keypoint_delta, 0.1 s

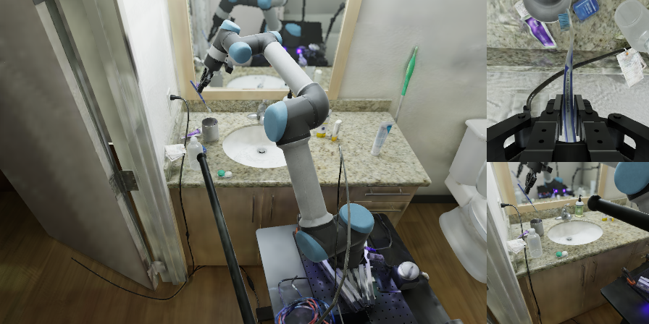R -184 707 1228, -48 87 -14, 11 -9 -99, 10. Camera 1015, 0 69 73, 100 -1 0

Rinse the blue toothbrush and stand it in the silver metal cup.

R500500500501499490499501510
